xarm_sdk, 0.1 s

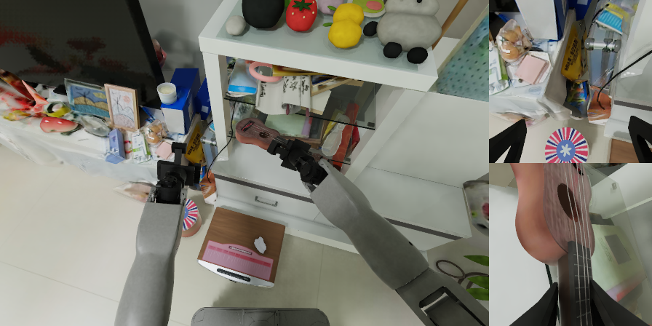R 681 -83 588, 83 29 -48, 56 -42 71, 27. L 600 278 576, 79 8 -61, -2 -99 -15, 89. Base. Camera 162 59 1290, 53 0 -85, 1 -100 0
right.set_servo_cartesian([680.8, -83.3, 588.0, 124.1, -30.5, 90.1])
right.set_gripper_position(255)
left.set_servo_cartesian([600.3, 277.7, 576.1, -165.9, -50.8, -12.1])
left.set_gripper_position(839)
base.move(0.0, 0.0, 0.0)

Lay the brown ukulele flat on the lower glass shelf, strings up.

right.set_servo_cartesian([709.3, -91.8, 585.1, 123.8, -30.5, 82.5])
right.set_gripper_position(0)
left.set_servo_cartesian([600.3, 277.6, 576.1, -165.9, -50.8, -12.1])
